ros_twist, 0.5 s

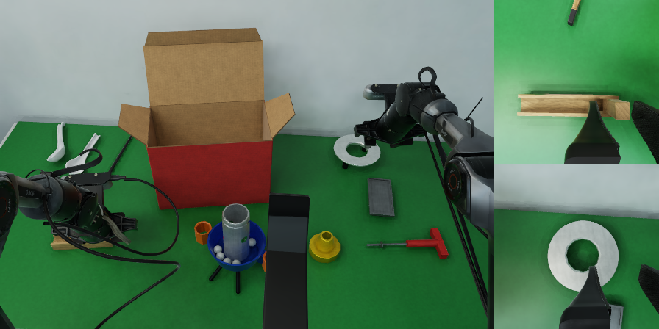R 564 -247 81, 47 4 -88, 8 -100 0, 49. L 321 306 38, 43 5 -90, 12 -99 0, 41. Camera -196 11 752, 71 3 -70, 5 -100 0

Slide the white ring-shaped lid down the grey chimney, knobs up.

right_twist: {linear: {x: 0.026, y: 0.003, z: -0.048}, angular: {x: -0.02, y: -0.02, z: 0.00}}
right_gripper: {position: 0.050}
left_twist: {linear: {x: -0.023, y: -0.004, z: 0.073}, angular: {x: -0.01, y: -0.01, z: 0.00}}
left_gripper: {position: 0.042}
